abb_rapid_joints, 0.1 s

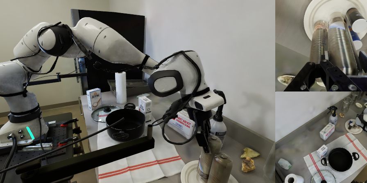R joints -29 51 -14 -69 7 141 15, 648 -544 203, 21 -29 -93, 82 57 1, 54. Camera 258 -797 564, 38 85 -36, 91 -41 0
MoveAbsJ [-29.4,51.3,-14.1,-69.0,6.6,141.0,14.6], vmax, fine, tool0;
g_MoveTo 53.8;

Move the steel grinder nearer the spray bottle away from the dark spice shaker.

MoveAbsJ [-28.7,45.7,-14.4,-75.4,6.0,140.5,13.5], vmax, fine, tool0;
g_MoveTo 14.0;
